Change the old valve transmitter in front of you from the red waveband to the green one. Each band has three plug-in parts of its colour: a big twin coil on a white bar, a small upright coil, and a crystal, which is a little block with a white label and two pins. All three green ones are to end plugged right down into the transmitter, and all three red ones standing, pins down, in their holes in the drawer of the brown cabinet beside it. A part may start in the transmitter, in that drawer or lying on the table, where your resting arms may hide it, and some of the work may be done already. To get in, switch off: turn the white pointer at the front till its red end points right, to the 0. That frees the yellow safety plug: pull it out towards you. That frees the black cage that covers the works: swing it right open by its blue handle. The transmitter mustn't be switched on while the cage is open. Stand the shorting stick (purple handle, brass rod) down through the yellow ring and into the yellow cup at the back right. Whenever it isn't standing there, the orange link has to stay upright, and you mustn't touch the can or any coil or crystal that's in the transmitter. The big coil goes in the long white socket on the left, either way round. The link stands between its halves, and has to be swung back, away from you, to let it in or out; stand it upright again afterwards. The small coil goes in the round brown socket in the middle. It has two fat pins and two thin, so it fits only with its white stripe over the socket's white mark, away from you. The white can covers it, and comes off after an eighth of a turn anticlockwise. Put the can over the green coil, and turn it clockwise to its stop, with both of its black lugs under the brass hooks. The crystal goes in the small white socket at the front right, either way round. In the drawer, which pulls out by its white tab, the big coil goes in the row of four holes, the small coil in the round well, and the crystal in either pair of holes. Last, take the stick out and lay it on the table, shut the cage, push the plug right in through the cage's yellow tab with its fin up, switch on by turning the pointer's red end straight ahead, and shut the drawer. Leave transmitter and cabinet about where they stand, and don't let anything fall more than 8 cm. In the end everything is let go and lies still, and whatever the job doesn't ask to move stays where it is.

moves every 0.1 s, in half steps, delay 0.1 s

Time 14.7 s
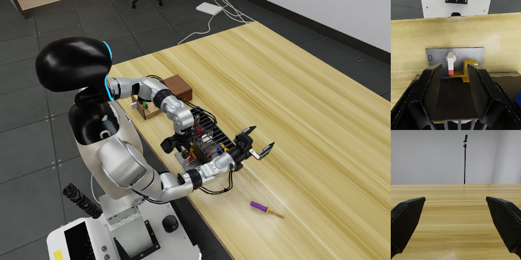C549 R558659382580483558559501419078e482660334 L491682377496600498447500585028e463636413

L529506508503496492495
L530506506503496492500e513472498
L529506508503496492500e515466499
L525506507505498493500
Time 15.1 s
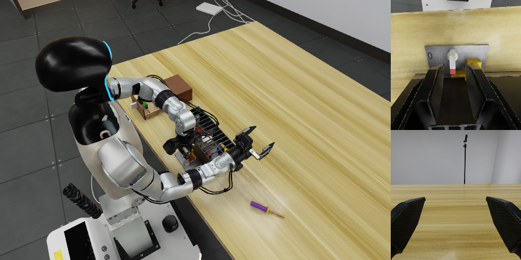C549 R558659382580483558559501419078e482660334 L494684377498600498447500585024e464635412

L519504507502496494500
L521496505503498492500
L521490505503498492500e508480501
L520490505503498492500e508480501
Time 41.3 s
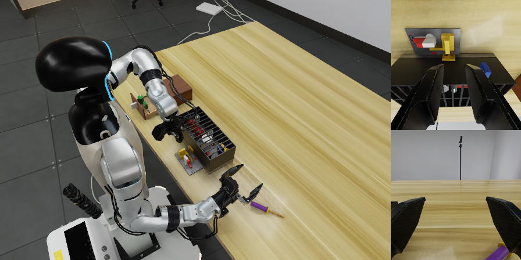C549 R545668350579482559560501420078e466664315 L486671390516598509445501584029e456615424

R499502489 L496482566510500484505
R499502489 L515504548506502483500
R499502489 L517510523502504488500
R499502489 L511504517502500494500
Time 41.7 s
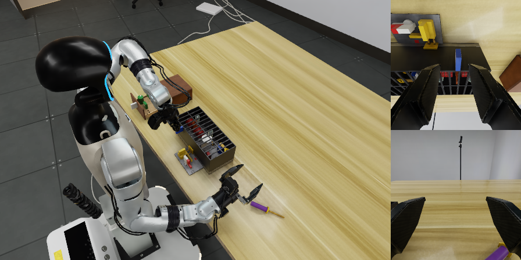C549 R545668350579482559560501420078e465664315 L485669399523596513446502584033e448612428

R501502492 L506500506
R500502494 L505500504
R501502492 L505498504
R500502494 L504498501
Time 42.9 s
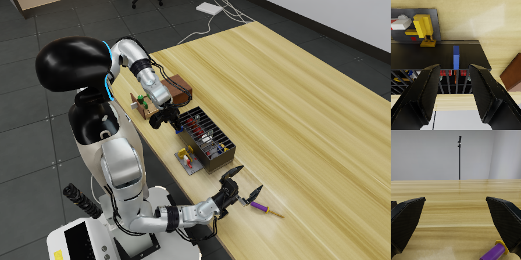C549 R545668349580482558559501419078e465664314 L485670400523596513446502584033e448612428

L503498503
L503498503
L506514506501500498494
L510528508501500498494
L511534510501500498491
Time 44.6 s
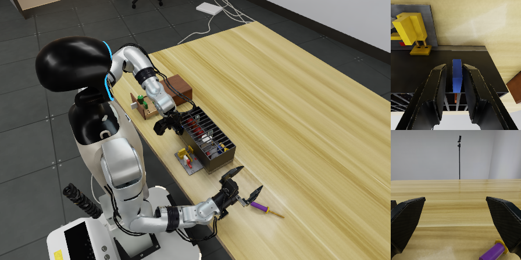C549 R545668349579482558559501419078e465664314 L488680401524596512446502584014e450618428

L503498503501500498492
L506498500501500498495
L504498499501500498495
L504498499501500498495
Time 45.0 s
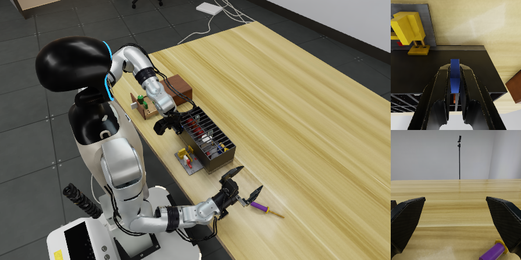C549 R545668349579482558559501419078e465664314 L488680402523596513446501584008e450618428

L506498500499500497504
L504498499
L504498499
L506498500
L504498499
L504498499
L506498500
L504498499
L504498499
L504498499
L506498500
L504498499
L504498501
L511488504502500494500
L519480507503498492500
L527462514506500489500
L534446518506500487500
L540438520508498484500
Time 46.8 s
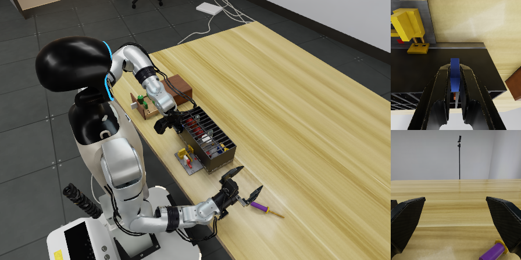C549 R545668349579482558559501419078e465664314 L489677403525596515447501585008e450616428

L541440521508498484500
L543444523508498484500
L548444525508498484500
L552446528508498482500
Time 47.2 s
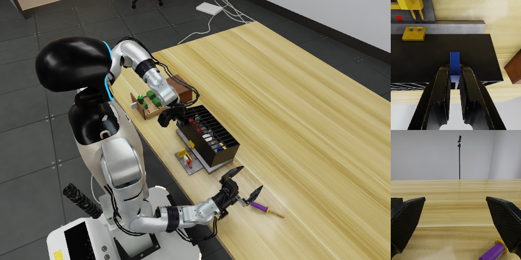C549 R545668349579482558559501419078e465664314 L494670406530593519447500585008e449612428

L555446530507498479500
L560450534508498477500
L567450538510496476500
L570454541510496476500
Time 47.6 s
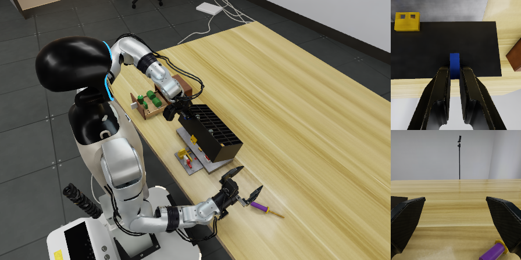C549 R545668349579482558559501419078e465664314 L500664410536591522448500585008e450609427

L570462541510496478500
L565470537507498479500
L563478537508498482500
L562484536508500482500
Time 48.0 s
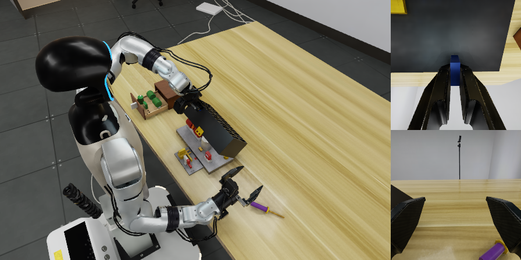C549 R545668349579482558559501419078e465664314 L510660416544586527446501584008e452608426

L560488536508498484500
L558494533508500484500
L556500534507500486500
L556504534507498486500
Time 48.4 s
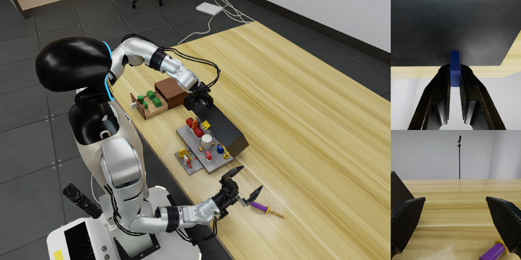C549 R545668349579482558559501419078e465664314 L519659422551580531446501584008e456610424

L554508534507498486500
L548512532505498485500e522528486
L541514527505500487500
L534514518503500491500
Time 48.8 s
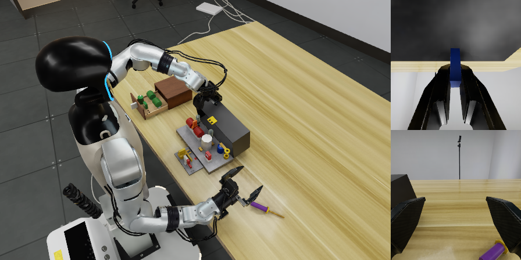C549 R545668349579482558559501419078e465664314 L527661427557575535446502584008e459613421

L520510509
L516510508501500496500
L515510505
L516512508501500496500
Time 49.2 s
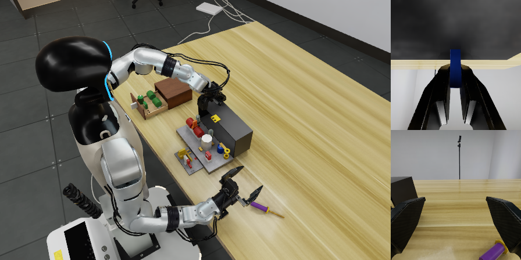C549 R545668349579482558559501419078e465664314 L530663429558573536446501584008e461615420

L515512505
L513512505501500496500
L513512506501500496500
L509512503
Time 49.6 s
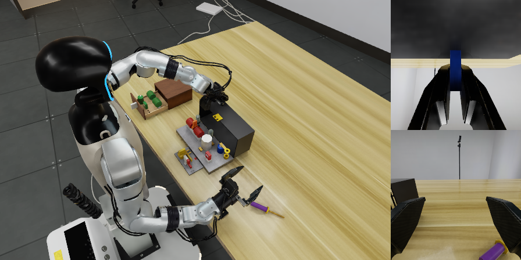C549 R545668349579482558559501419078e465664314 L532664430560571537446502584008e463617419

L506510500
L503506499
L501506498
L501506496
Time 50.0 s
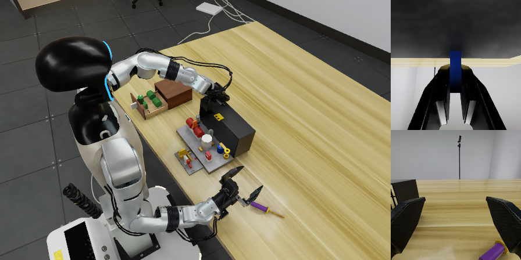C549 R545668349579482558559501419078e465664314 L533665431561570538446502584008e463617418

L499506496
L499506496
L499504496
L499504497
L499504497
L499504497
L499504497
L499504497
L499504497
R502504501482490498500 L503496499
R504510501465482496500 L508484503
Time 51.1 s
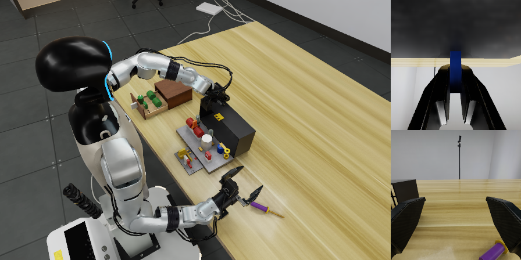C549 R545668348579483559560500420078e467663313 L533665431561570538446502584008e463617418

R507518505447472494500 L506486502500502500517
R506524508441468494500 L506486502499500497517
R507528505434464494500 L499474497499498496512
R506532502432464495500 L489464496
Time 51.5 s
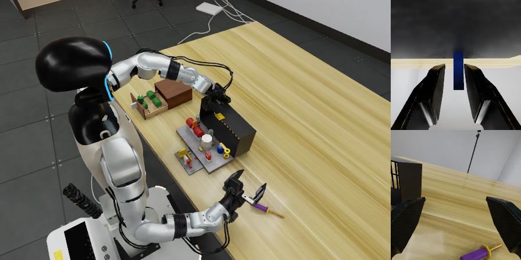C549 R546670349565502576573471438078e472659306 L533665430560571536448502585024e463616419

R505532498430464495500 L472444484
R504532495430464495500 L461430472
R505530491428464494500 L462432468
R506530489428466494500 L471442467
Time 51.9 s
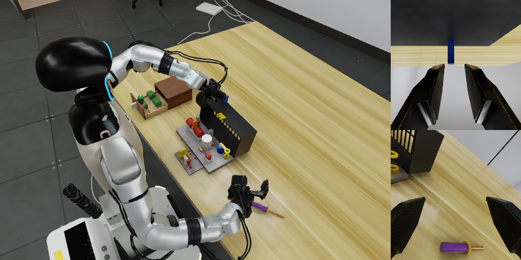C549 R547674348547533582581448474078e481652301 L526657427560571537447501585024e458612422

R503528484428466494500 L486460480
R502528482428466494500 L496472492
R503526478426468493491 L504482499
R504526476426468493491 L508482503
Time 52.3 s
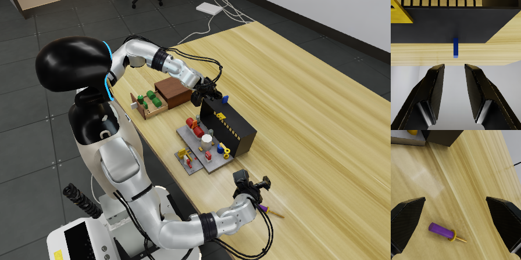C549 R548678347532564570580442517075e489645300 L524654424560572536448501585024e455610424

R503524473427468492485 L507482505
R504522472427468492489 L507482505
R503522467425468489484 L507482505
R505520468426468487489 L507482505
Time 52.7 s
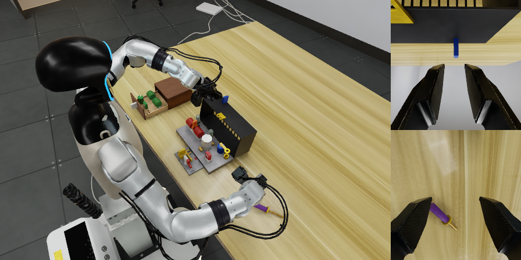C549 R548681343524587543569454556056e495639303 L524654424560572536448501585024e456610424

R505520468426468487485 L507482505
R507520468427468485490 L505486504
R508516471433470485489 L503490503
R509514475439472487493 L501494503
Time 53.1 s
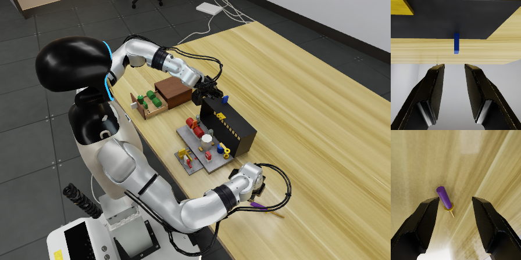C549 R548685339525596508551480583039e500637307 L525652425561570536447502585024e456609424

R510510478449478489494
R511508481455480489500
R510502482474490491500
R510496491487496494500
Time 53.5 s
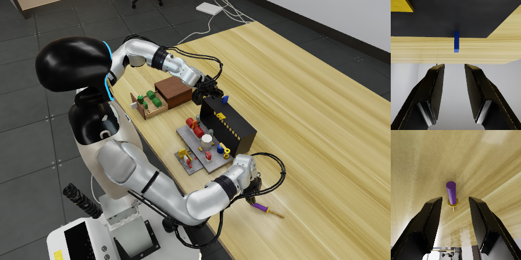C549 R548687337530594487537501593034e501637310 L525652425561570536447503585024e456609424

R510492495
R510492497
R509492499
R509490499
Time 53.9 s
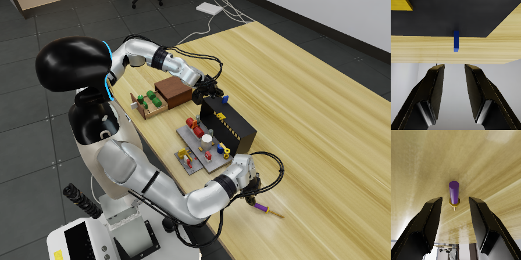C549 R548687336531594486537502593034e501637311 L525652425561570536447503585024e455609424

R509490499
R509490499
R509492499
R511492499
R510492497
R510492497
R509492499
R522496491501504496493
R534500482501502496493
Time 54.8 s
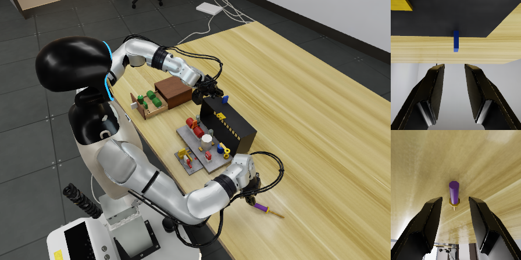C549 R548687336531594485537502593031e502636311 L525652425561570536447503585024e455609424

R531500483
R523510489
R517516495
R517518495
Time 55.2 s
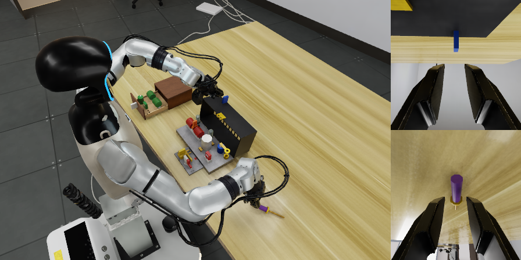C549 R551690334531594486537502593028e502636312 L525652425561570536447503585024e455609424

R515508494
R516504497
R516504497
R516506497
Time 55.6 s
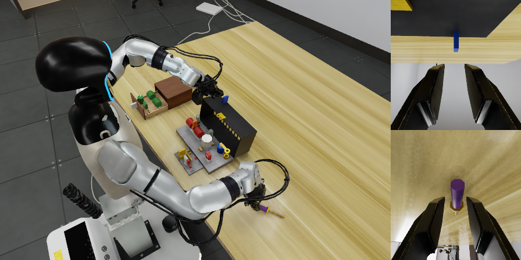C549 R552693334531594486537502593028e503637314 L525652425561570536447503585024e455609424

R515508494
R514508496
R511504498
R511498499501502498473
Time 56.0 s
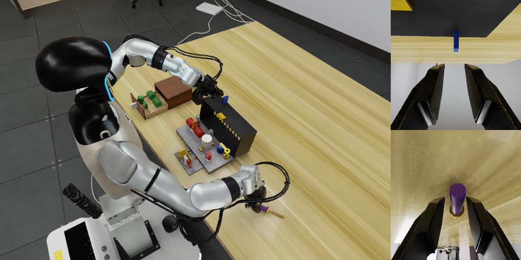C549 R553695333531594485537502593028e503637315 L525652425561570536447503585024e455609424

R511492499501502496473
R511492499501502496487
R511492499501502496488
R510492497499504497488
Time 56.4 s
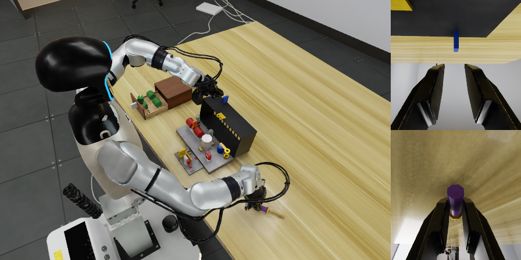C549 R553695333531594486536502593014e503637316 L525652425561570536447503585024e455609424

R510492497499504497488
R509492499
R509492499
R509492499
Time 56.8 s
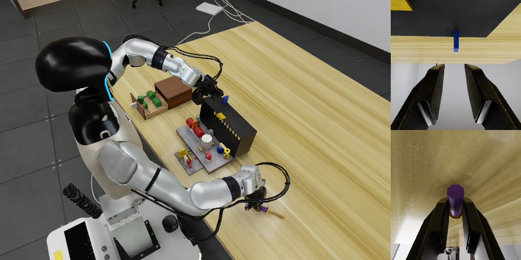C549 R553695333530594485537503593014e503637316 L525652425561570536447503585024e455609424

R509492499
R510492501
R510492501
R509492499
R509492499
R509490499
R510492497
R509492499
R510492497
R510492497
R505470498501502498490
R500450500500500500490
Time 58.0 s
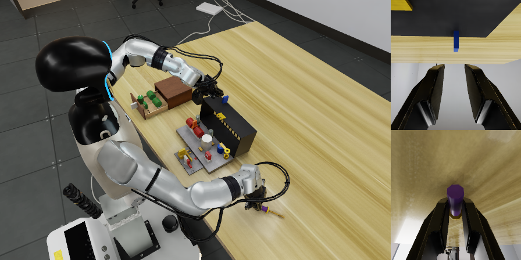C549 R553695333531594484537504593014e503637316 L525652425561570536447503585024e455609424

R491448525517508506490
R485460550534516512490
R479462573553528518490
R476456587564534522490
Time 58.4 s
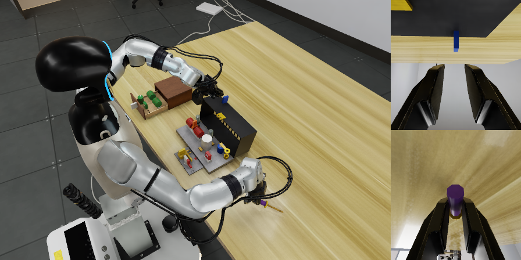C549 R550688338524597495543494590014e503636314 L525652425561570536447503585024e455609424

R470446598570538529490
R469438601571540533490
R467430603572540538490
R465424600570540541490
